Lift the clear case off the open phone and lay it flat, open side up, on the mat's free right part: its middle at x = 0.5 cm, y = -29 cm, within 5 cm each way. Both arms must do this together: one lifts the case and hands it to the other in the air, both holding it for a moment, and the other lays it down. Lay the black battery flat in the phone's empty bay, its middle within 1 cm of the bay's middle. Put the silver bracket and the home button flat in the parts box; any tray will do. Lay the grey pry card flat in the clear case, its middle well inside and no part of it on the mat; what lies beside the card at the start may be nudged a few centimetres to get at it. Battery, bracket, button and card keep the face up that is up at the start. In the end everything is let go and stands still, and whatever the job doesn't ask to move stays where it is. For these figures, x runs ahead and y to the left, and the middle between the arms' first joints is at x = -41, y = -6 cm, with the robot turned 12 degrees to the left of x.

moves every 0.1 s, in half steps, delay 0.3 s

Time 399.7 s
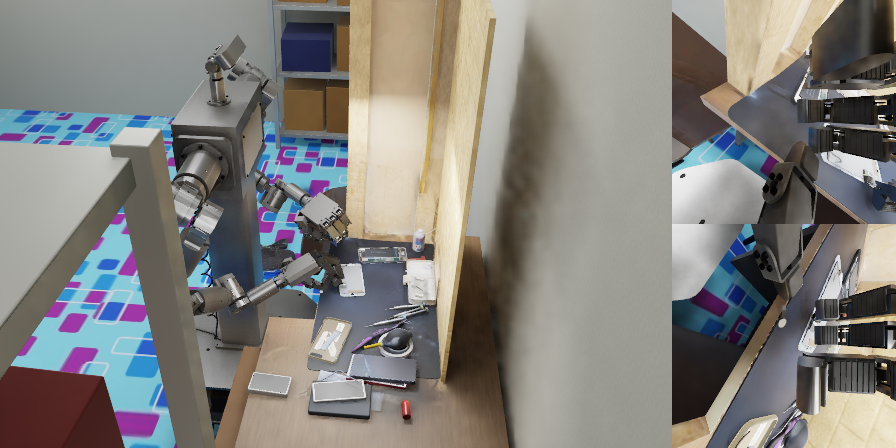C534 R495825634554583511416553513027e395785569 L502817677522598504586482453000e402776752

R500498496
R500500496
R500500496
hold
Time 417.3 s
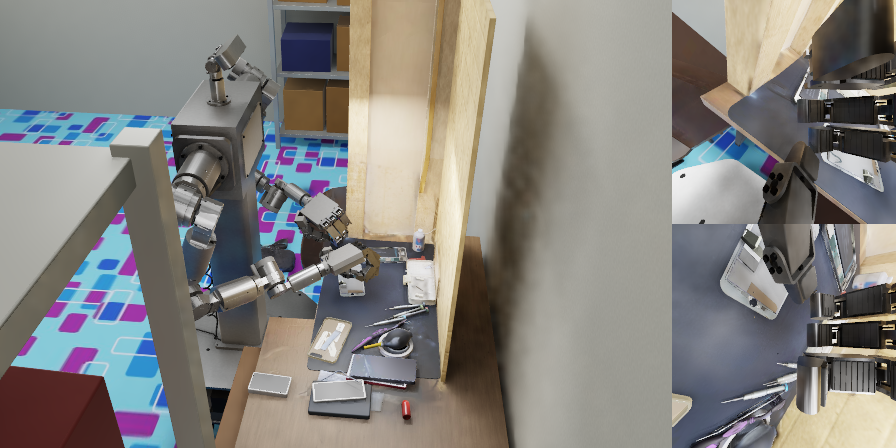C534 R524815630540591510409540506001e407786568 L502817677522597504586482453000e402776752

R526498510498500505500
R522500510498500505500
R522498510500498504500
R525498511500498504500
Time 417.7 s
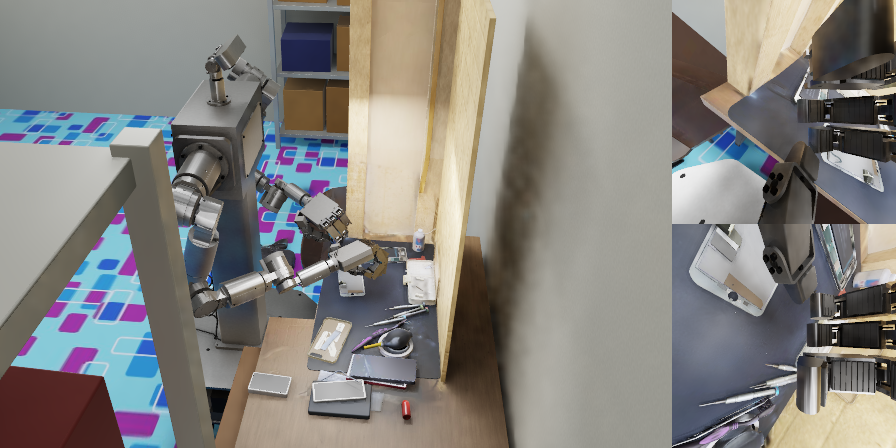C534 R530814632536593508407536504001e412786572 L502817677522597504586482453000e402776752

R526498510498498505500
R526498510499498507500
R526498510498498505500
R525498513498498505500
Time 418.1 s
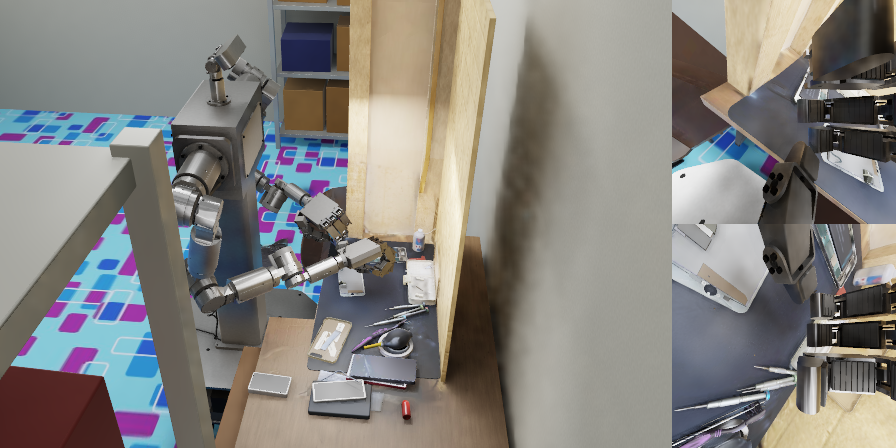C534 R534814634533594508406533503001e416786575 L502817677522597504586482453000e402776752

R522498510
R522498510498498505500
R524500509498498505500
R525498511500498504500
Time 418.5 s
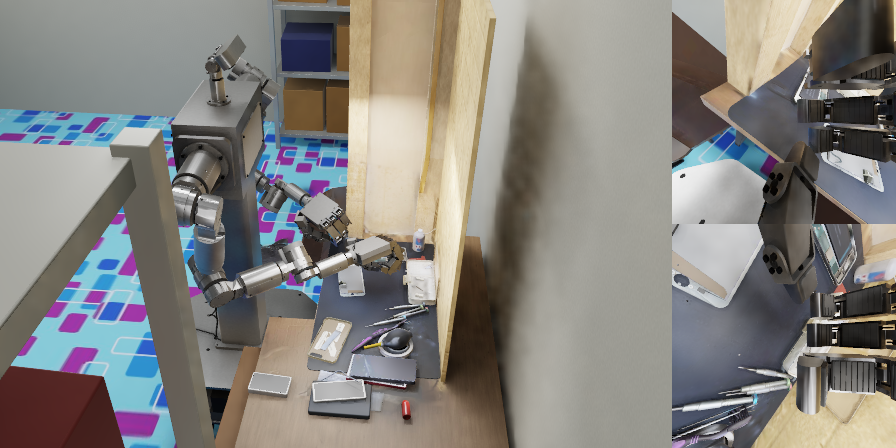C534 R541814637529596507404529501001e422784580 L502817677522597504586482453000e402776752

R526498510498498505500
R526498510498500505500
R527498512498500505500
R517498508
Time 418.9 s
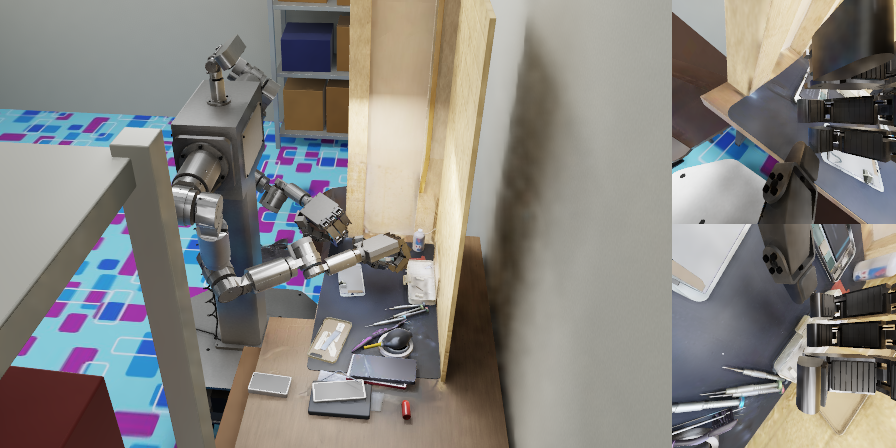C534 R545814638525597506403525499001e427783582 L502817677522597504586482453000e402776752

R516500506
R521504508499498503500
R522504505
R520502506
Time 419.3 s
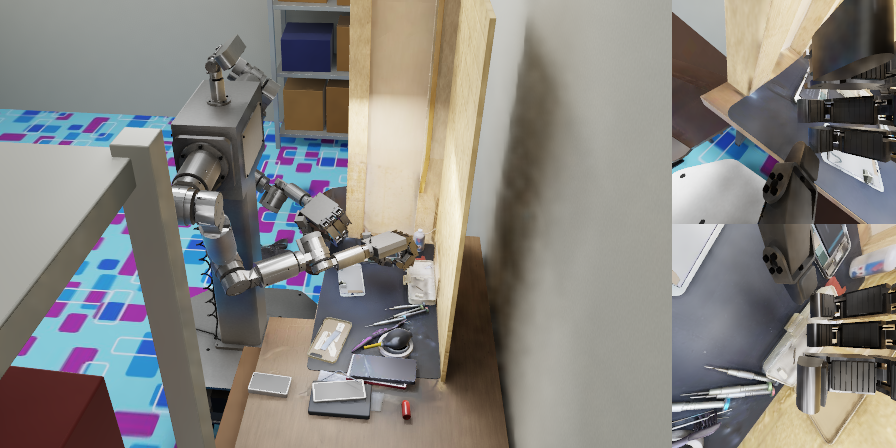C534 R550814641522597505402522499001e433780586 L502817677522597504586482453000e402776752

R518504505499500503500
R515502504
R513502505
R512502503
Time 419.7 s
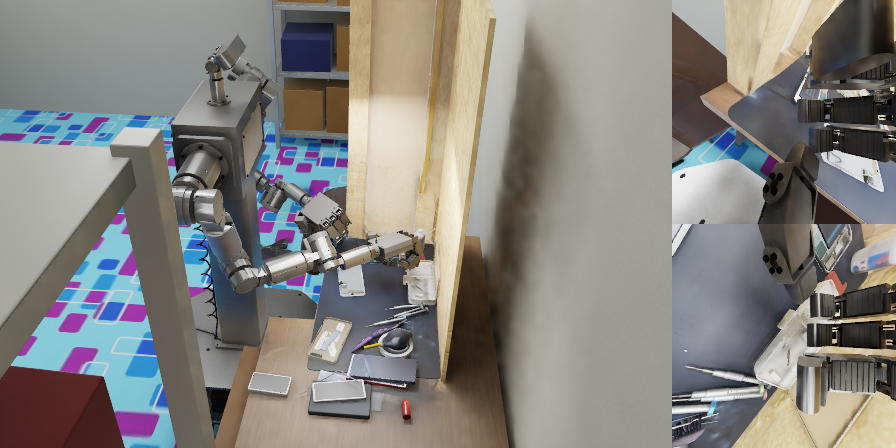C534 R555815642520598504402520498001e438778586 L502817677522597504586482453000e402776752

R512502503
R512504501
R510504502
R510502502
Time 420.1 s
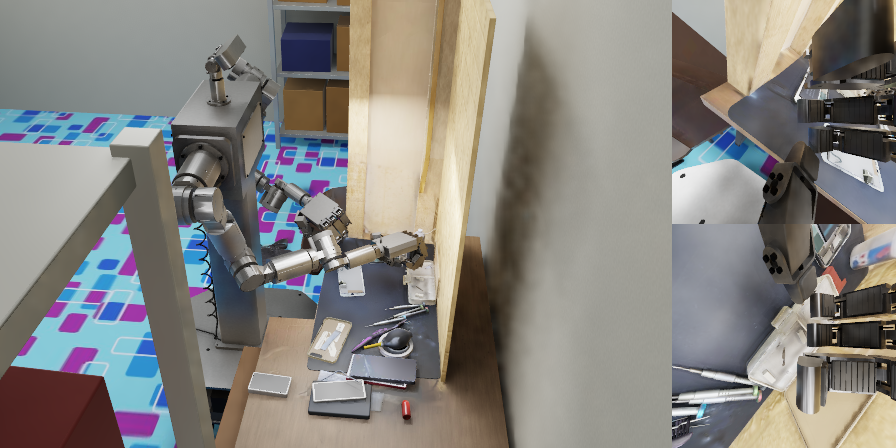C534 R558815643519598504402519498001e442776586 L502817677522597504586482453000e402776752

R507502501
R507502501501500502500
R505502502
R505500502
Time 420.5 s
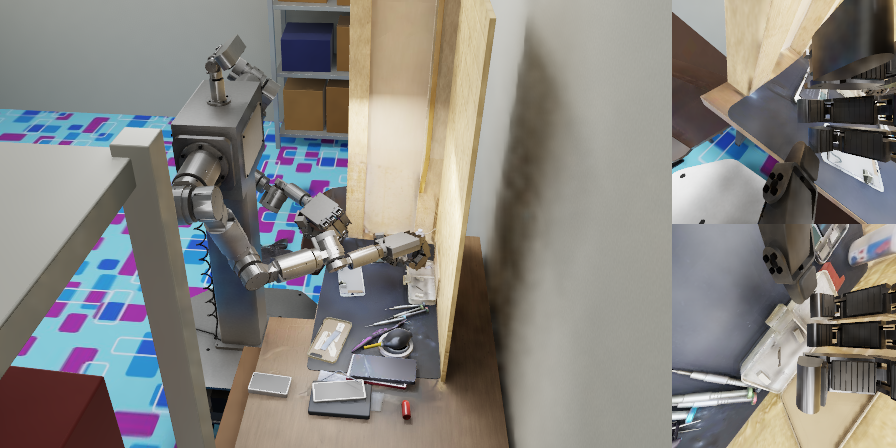C534 R560816643519598504402519498001e445774586 L502817677522597504586482453000e402776752

R504500500
R504500500
R503502501
R505502502
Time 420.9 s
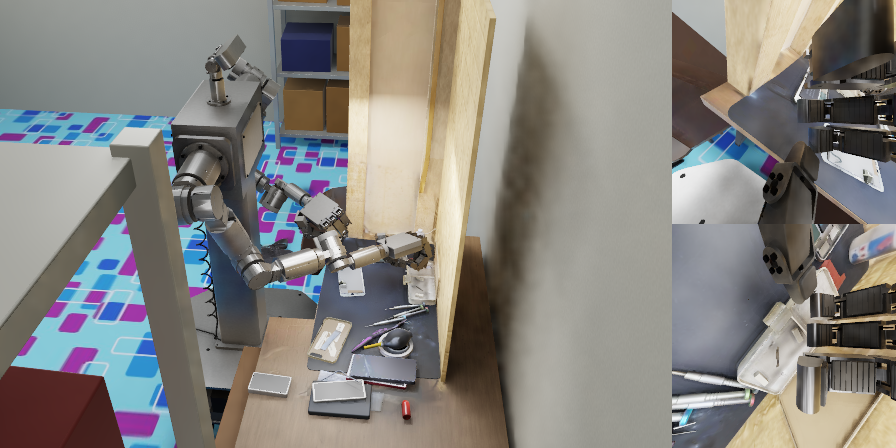C534 R561816643518598505402519498001e447774585 L502817677522597504586482453000e402776752

R505502502
R504500500
R504502500
R505502502
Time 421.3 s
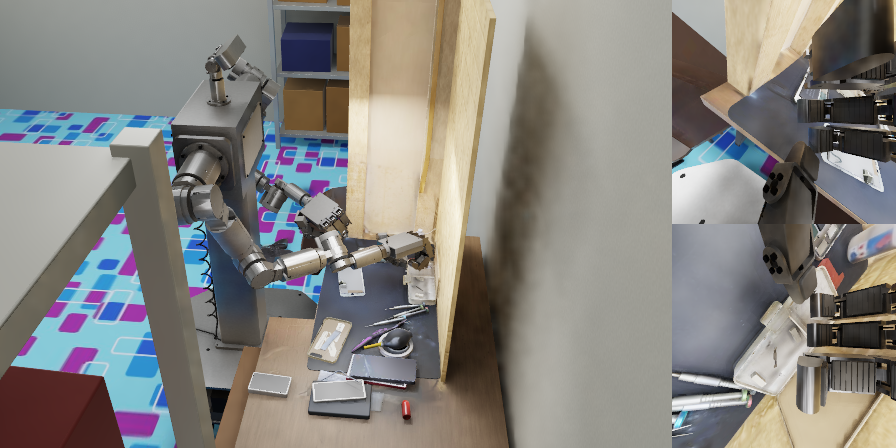C534 R562817644518598505402518498001e448773585 L502817677522597504586482453000e402776752

R503500501
R503500501
R505502502
R503502501
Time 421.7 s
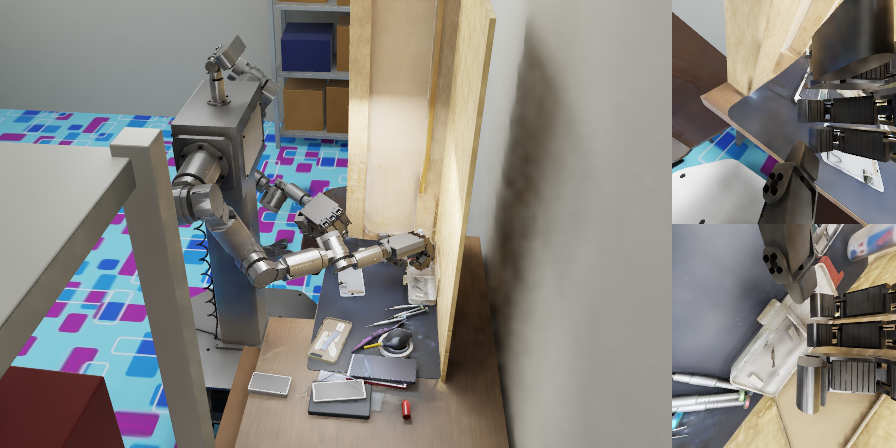C534 R563817644518598505402518498001e450772585 L502817677522597504586482453000e402776752

hold
hold
hold
hold
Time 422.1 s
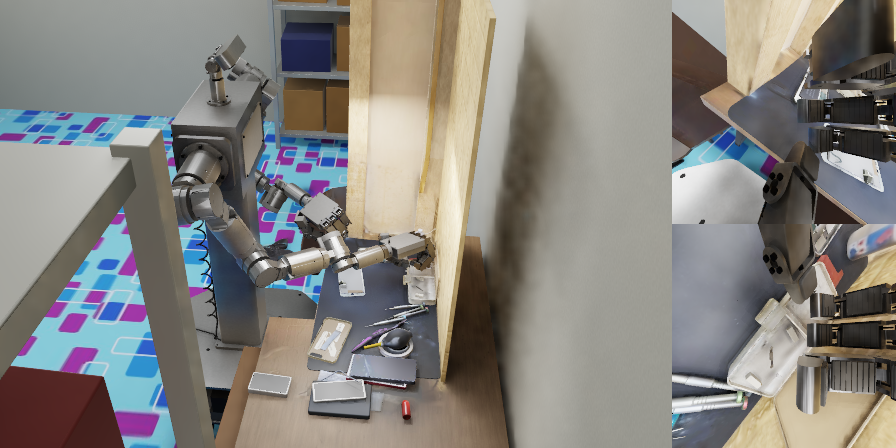C534 R563817644518598505402518498001e451771585 L502817677522597504586482453000e402776752

R503502501498498501500
R504504500
R504502500
R504502500
R504504500
R504504500
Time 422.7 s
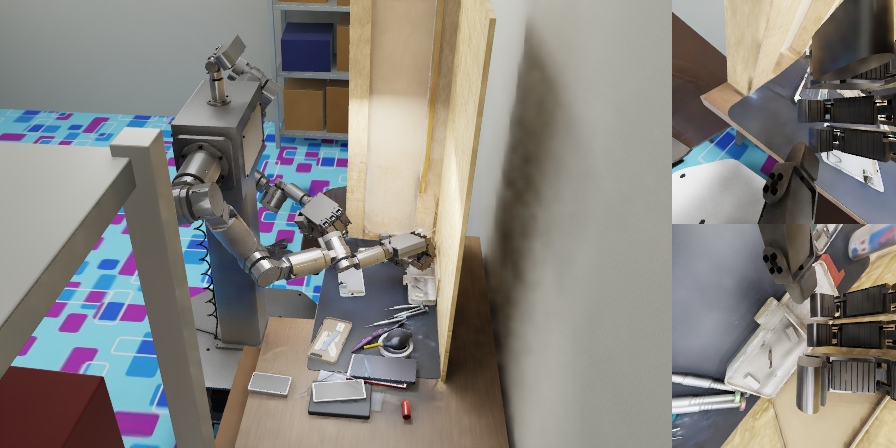C534 R564818644518598504402518497001e453770584 L502817677522597504586482453000e402776752

R503502501
hold
R502502499
R503504501
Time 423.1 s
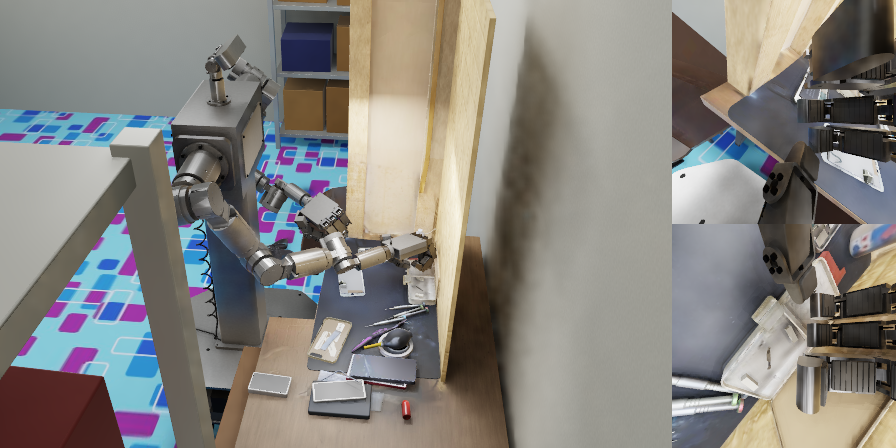C534 R565818645518598504402518497001e454769584 L502817677522597504586482453000e402776752

R501504502
R500506500
R502506499
R502504499
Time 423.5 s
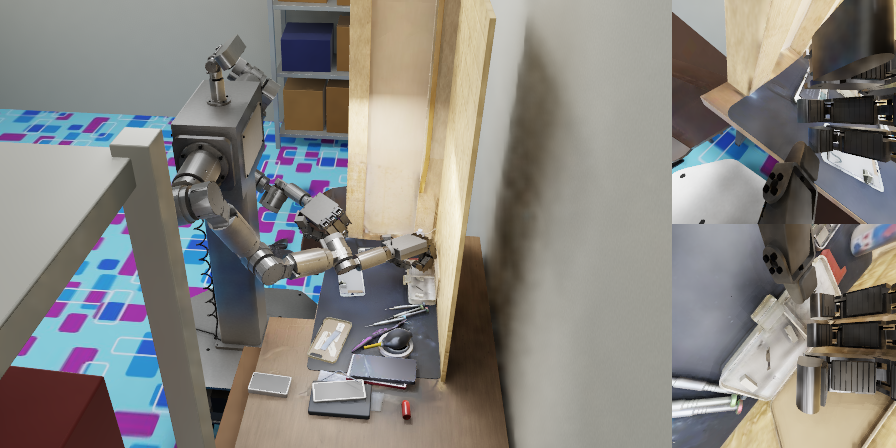C534 R565819645518598504402518497001e455769584 L502817677522597504586482453000e402776752

hold
hold
hold
hold
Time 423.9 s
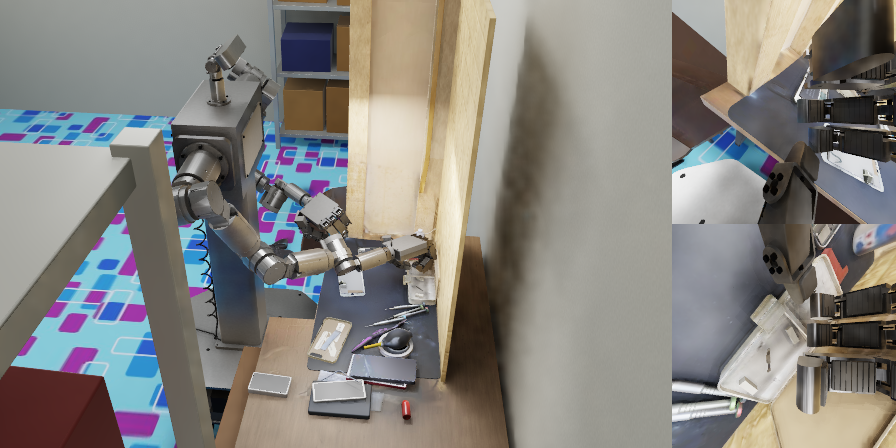C534 R565820645518598504402518497001e456768584 L502817677522597504586482453000e402776752

hold
R500502500
hold
R500502500
R500504500
hold
R500502500
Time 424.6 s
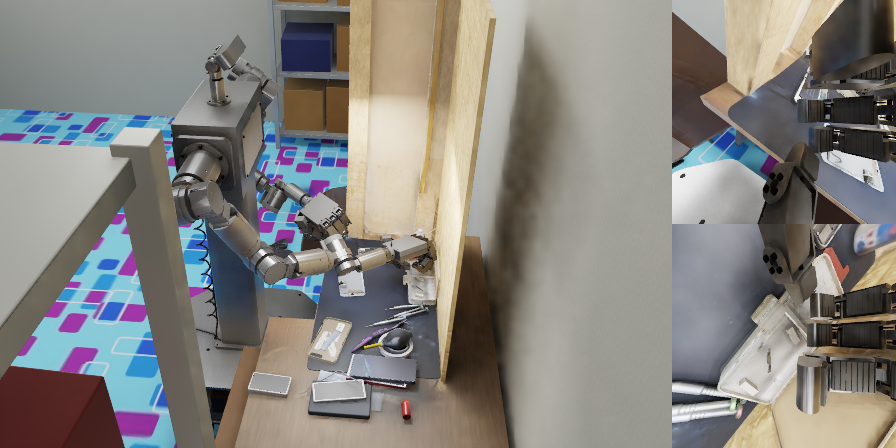C534 R565820645518598504402518497001e456768584 L502817677522597504586482453000e402776752

R500502500
R500504500
hold
R500504500
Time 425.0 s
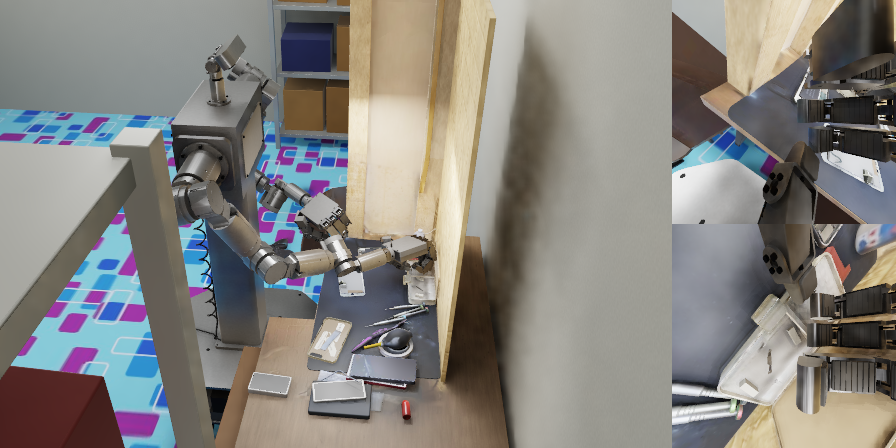C534 R565821645518598504402518497001e457768584 L502817677522597504586482453000e402776752

hold
R500502500
R500502500
R500504500
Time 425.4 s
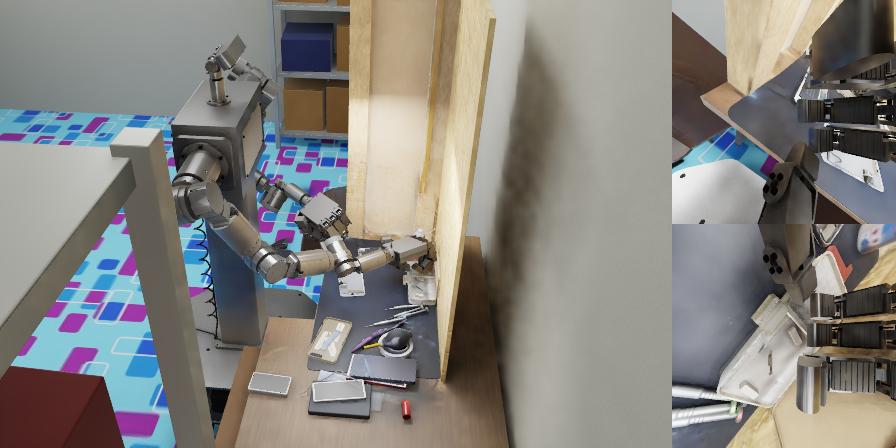C534 R565822645518598504402518497001e457767584 L502817677522597504586482453000e402776752

hold
hold
hold
hold
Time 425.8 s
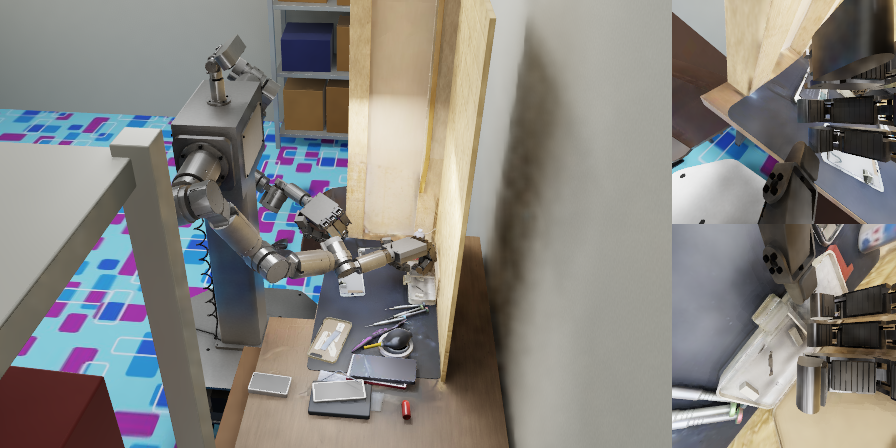C534 R565822645518598505402518497001e458767584 L502817677522597504586482453000e402776752

hold
R502500499
R504500500
hold
R504500500
R504500500
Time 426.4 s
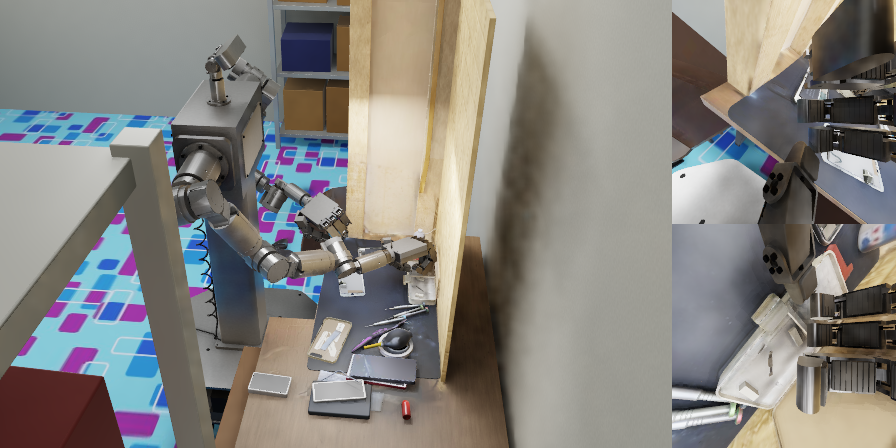C534 R566822645518598505402518497001e458766584 L502817677522597504586482453000e402776752

R504500498
R504500498
R504500500
R504500500
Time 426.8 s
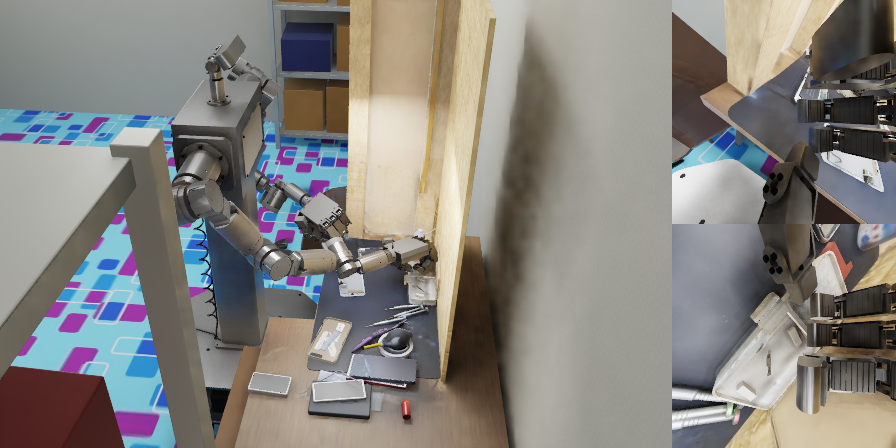C534 R566822645518598505402518497001e460765584 L502817677522597504586482453000e402776752

R504500500
hold
hold
hold
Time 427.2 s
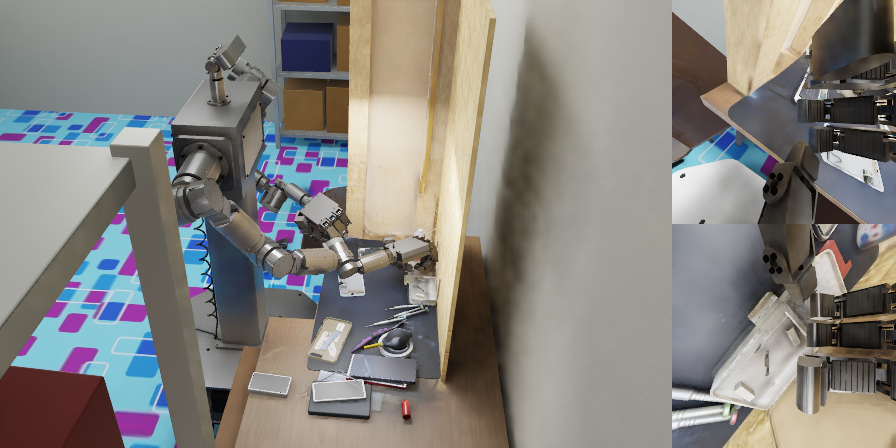C534 R567822645518598504402518497001e461764584 L502817677522597504586482453000e402776752

hold
R496498500
R491494500
R490494502500504500500
R490496502499506498500
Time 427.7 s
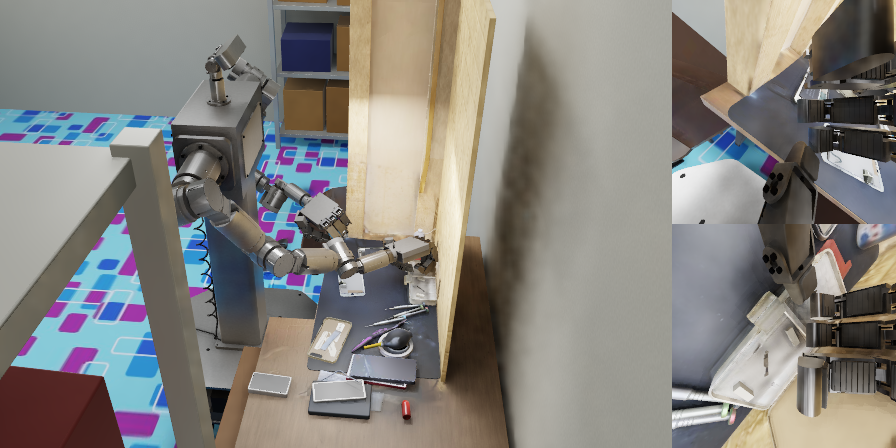C534 R567822645518598504402519496001e461764585 L502817677522597504586482453000e402776752

R490498502497506497500
R494494505496506495500
R494496505497508497500
R494496505496508495500
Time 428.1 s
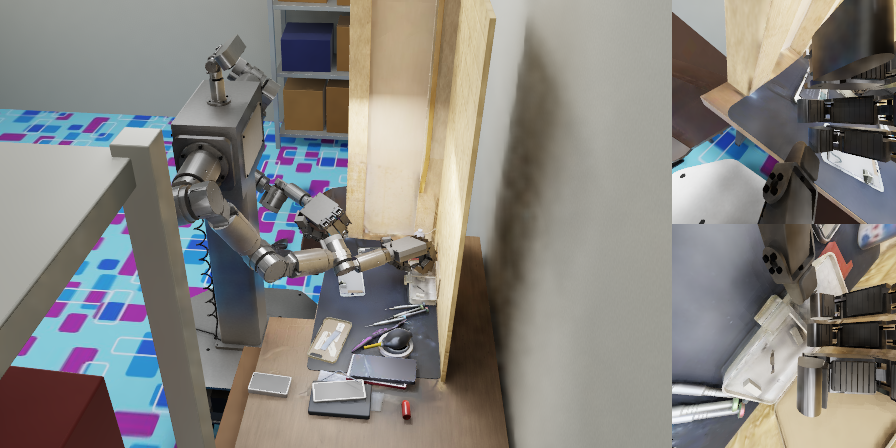C534 R565821644520598502402520499002e456768586 L502817677522597504586482453000e402776752

R495494504498508495500
R496496502497506497500
R500500500
hold
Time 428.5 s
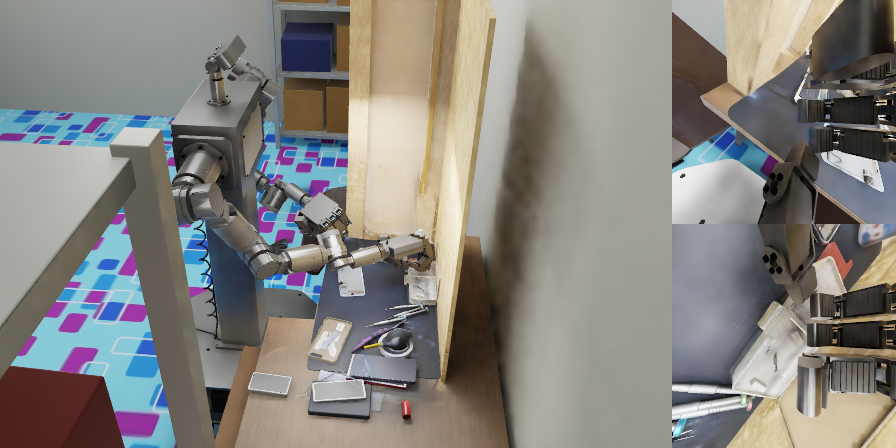C534 R564820645523597497403523504002e451769591 L502817677522597504586482453000e402776752

R503502497
R503502497
hold
hold
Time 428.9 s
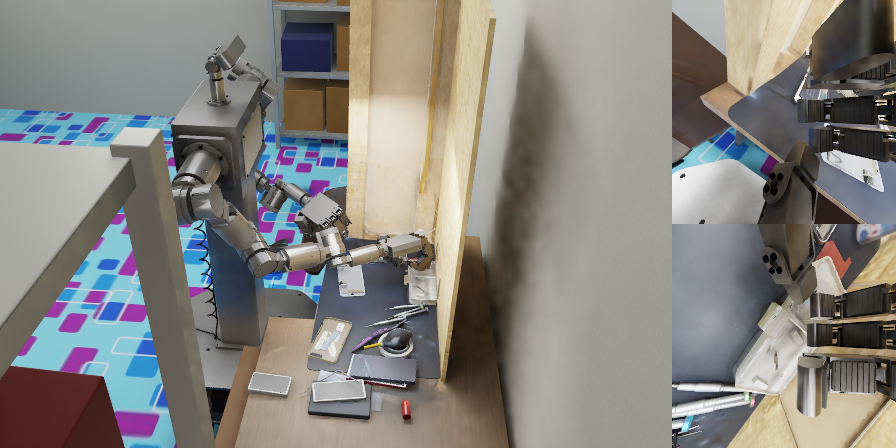C534 R564820645524597496403524506002e450769593 L502817677522597504586482453000e402776752

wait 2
R503500501
hold
R502502499
R504502500
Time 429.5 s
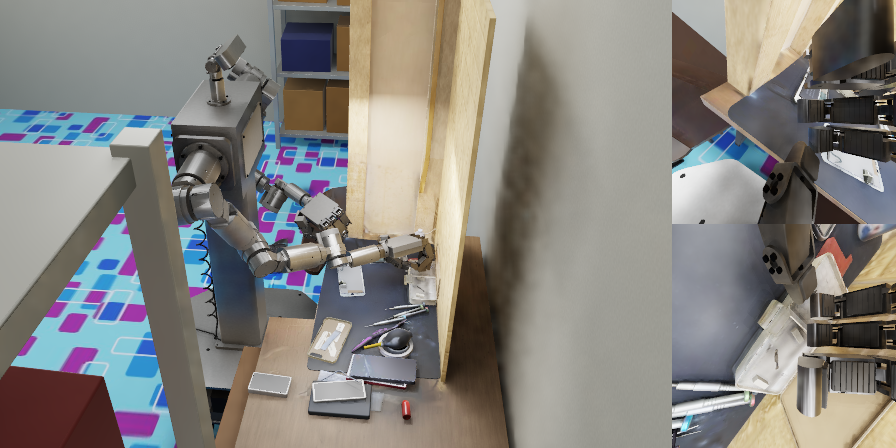C534 R564820645524597495403524506002e451769592 L502817677522597504586482453000e402776752

R504502498
R502502499
R500504500
hold
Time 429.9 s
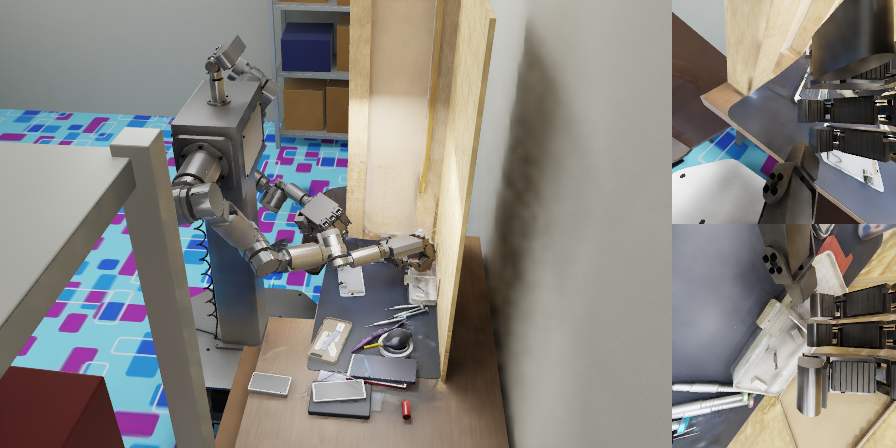C534 R565820645524597496403524506002e452768592 L502817677522597504586482453000e402776752

R500502500
R500502500
R501504502
Re511498491
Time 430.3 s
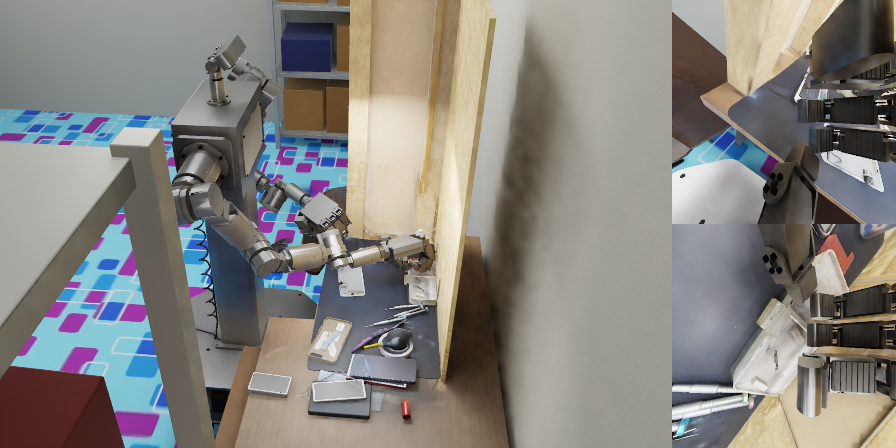C534 R565821645524597496403524506002e452768592 L502817677522597504586482453000e402776752

R500502500
R499504498
R500500500
R500500500
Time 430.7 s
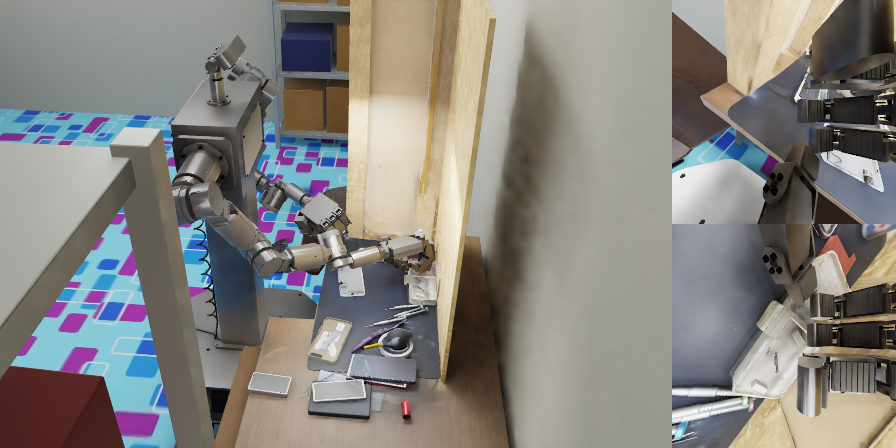C534 R565822645523597496403524506002e453767591 L502817677522597504586482453000e402776752

hold
hold
hold
hold
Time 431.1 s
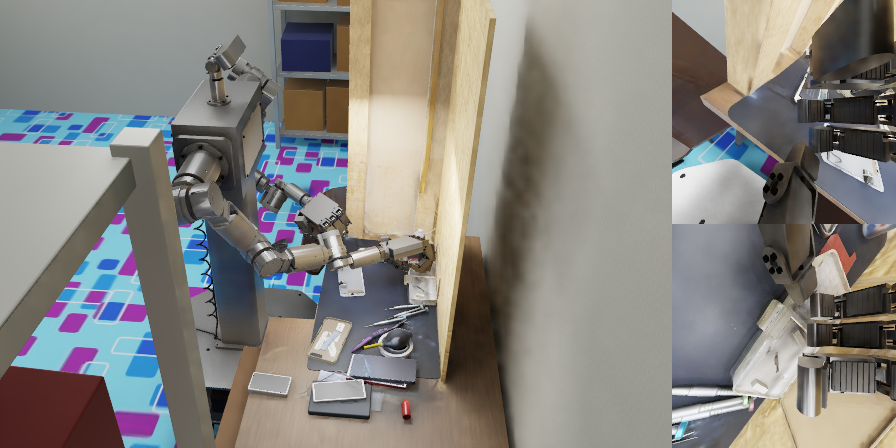C534 R565822645524597496403524506002e454767591 L502817677522597504586482453000e402776752

hold
R500502500
hold
R502502499
hold
R504500498
hold
R504500498
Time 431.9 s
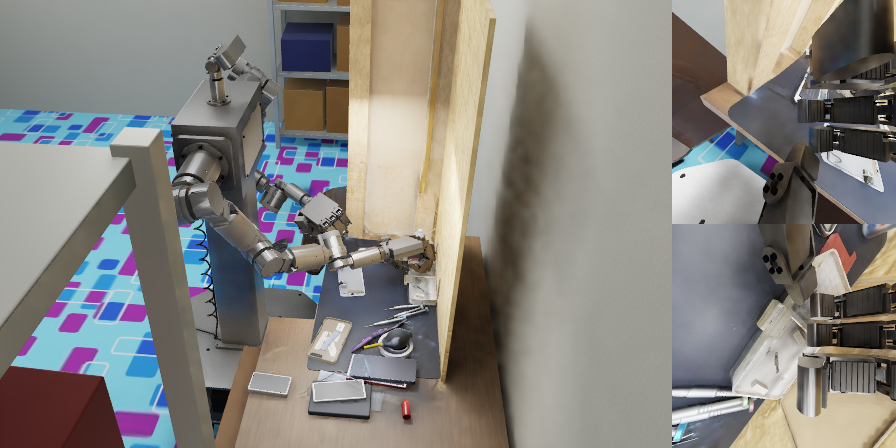C534 R565822645524597496403524506002e454767591 L502817677522597504586482453000e402776752

R504502498
hold
R503500497
R504500498
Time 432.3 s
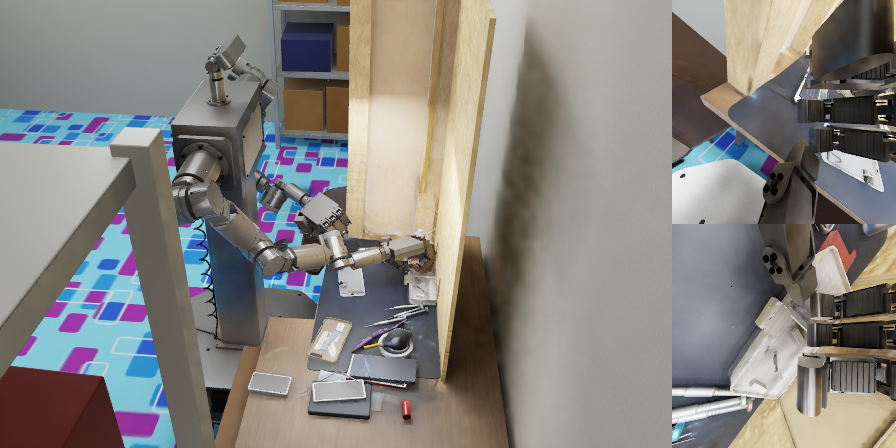C534 R566822645524597496403524506002e455766590 L502817677522597504586482453000e402776752

hold
R502500499
R503502497
R504502498e513494490
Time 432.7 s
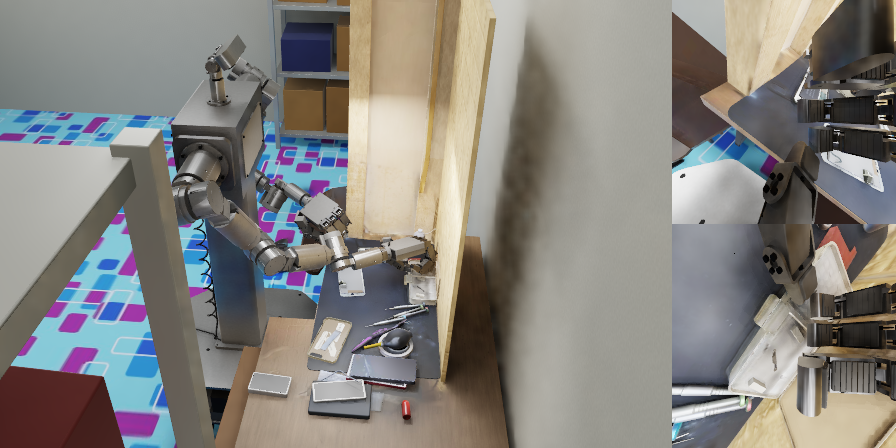C534 R566822644524597496403524506001e456766590 L502817677522597504586482453000e402776752

R504500498
R503502497
hold
hold
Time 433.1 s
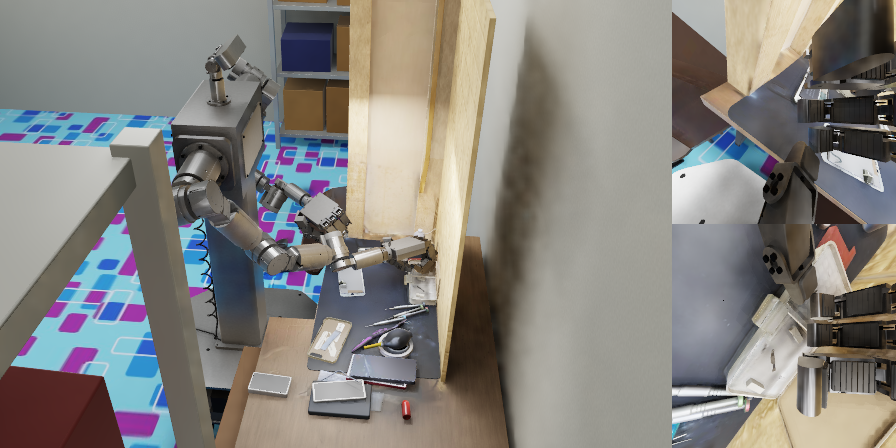C534 R567822644524597496403524506001e458765589 L502817677522597504586482453000e402776752

hold
hold
R497496499
R494494501
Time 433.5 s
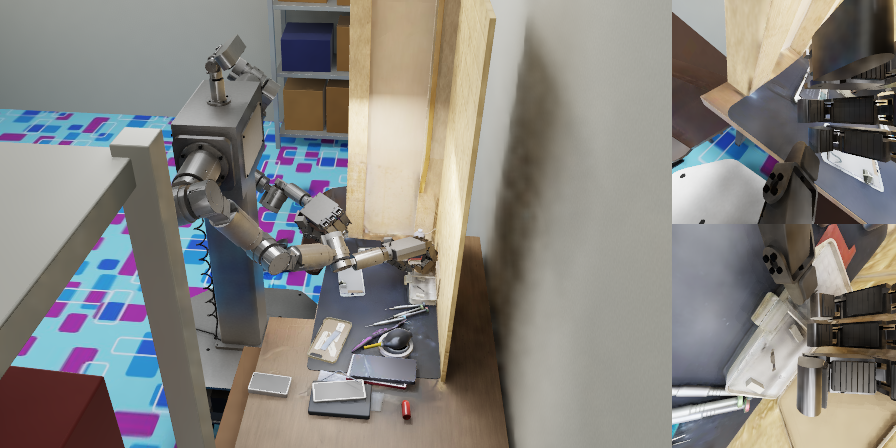C534 R567822644524597496403524506001e458765589 L502817677522597504586482453000e402776752

R495498502
R495500502
R496500502
R496500502
R496500502
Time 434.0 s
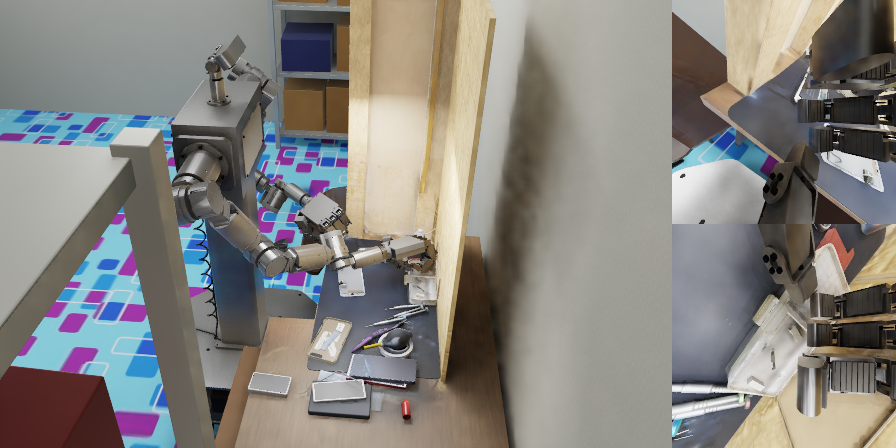C534 R566821644524597495403524505001e456766589 L502817677522597504586482453000e402776752

R495500502
R495500502
R496500502
R496500502
